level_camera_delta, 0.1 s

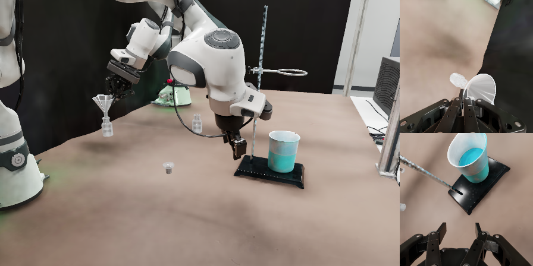R 93 318 705, 14 88 45, 34 38 -86, 64. L -363 272 1078, -53 85 0, -85 -53 -2, 3. Camera 430, 0 36 93, 100 0 0

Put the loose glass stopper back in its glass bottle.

R457495511490517519501 L502450507501497500497
